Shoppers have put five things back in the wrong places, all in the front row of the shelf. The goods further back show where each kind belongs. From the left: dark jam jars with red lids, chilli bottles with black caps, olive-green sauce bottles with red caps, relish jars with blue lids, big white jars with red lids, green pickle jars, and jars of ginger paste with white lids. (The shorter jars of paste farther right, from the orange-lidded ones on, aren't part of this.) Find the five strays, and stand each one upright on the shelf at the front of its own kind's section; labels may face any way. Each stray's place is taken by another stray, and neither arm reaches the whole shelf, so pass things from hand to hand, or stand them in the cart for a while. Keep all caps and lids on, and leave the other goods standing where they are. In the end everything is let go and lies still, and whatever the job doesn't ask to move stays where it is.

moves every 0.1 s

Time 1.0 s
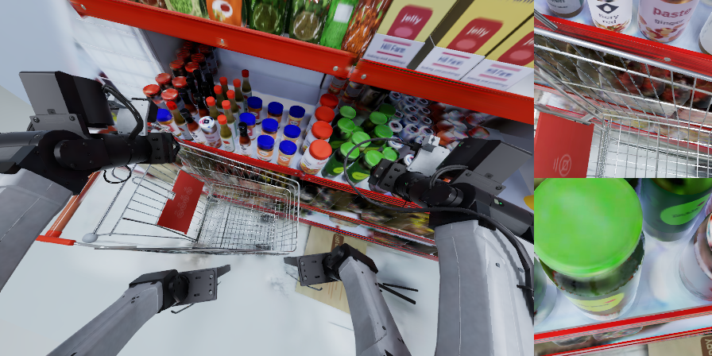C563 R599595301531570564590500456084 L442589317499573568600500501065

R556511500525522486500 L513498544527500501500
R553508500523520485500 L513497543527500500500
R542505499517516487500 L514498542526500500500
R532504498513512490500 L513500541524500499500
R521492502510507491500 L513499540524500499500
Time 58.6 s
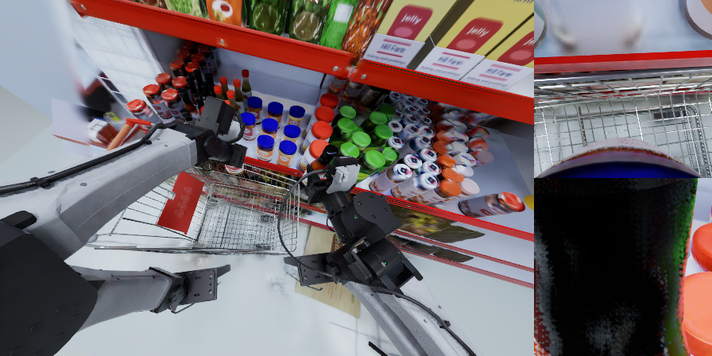C563 R545591306481518596598500520047 L483616330514587547596501471066

R499494500 L523484574514498497490
R500496500 L519480574515498497490
L518482571515498496490
L516492559515498496490
L517494559520499494490
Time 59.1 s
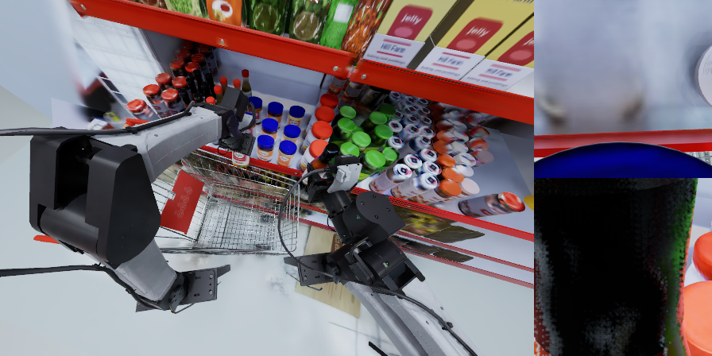C563 R545589306480517597598500520047 L488623342511591540596501471066

L516488553522499493490
L515483551523499492490
L516476552525499491490
L516474552525499491490
L515474552525499492490
L515474552525499492490
L515474552525499492490
L515474552525499492490
L515474552525499492490
L515474552525499492490
L515474552525499492490
L515474552525499492490
L515473552525499492490
L515473552525499492490
L515473552525499492490
L500500500500500500490
hold
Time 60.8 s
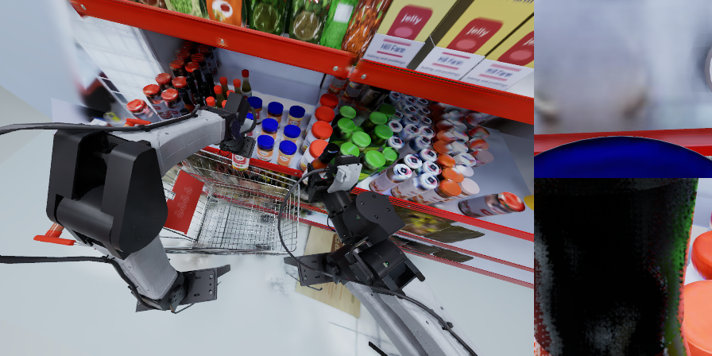C563 R545589306481517597598500519047 L487626342510592537596501471066

hold
L501498505
L502497508504500499490
L503496509504500499490
L503496509504500499490
